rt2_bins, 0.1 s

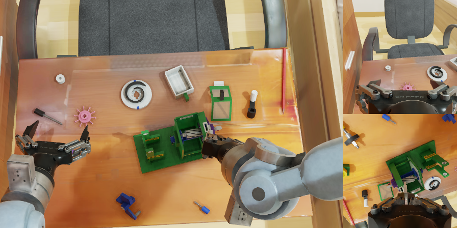R 358 -95 148, 51 18 -84, 13 95 28, 7. L 408 210 131, 79 -13 -60, -15 -99 2, 104. Camera 102 -2 1099, 31 -2 -95, -5 -100 0

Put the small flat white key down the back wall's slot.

0 132 127 126 119 124 138 255 128 128 128 128 128 128 0
